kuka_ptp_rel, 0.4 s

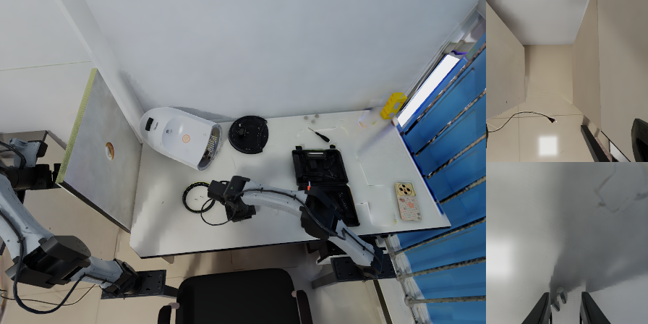R joints 64 140 122 -74 0 54, 205 15 20, -2 -4 -100, 16 -99 4, 21. L joints 42 90 110 -89 19 37, 273 567 300, 47 -1 -88, 0 -100 1, 98. Camera -102 15 956, 51 -2 -86, -6 -100 -1

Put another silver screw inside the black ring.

R: PTP_REL {A1 0.04, A2 -0.11, A3 -1.57, A4 1.56, A5 0.00, A6 0.04}
R: GRIP(22.1)
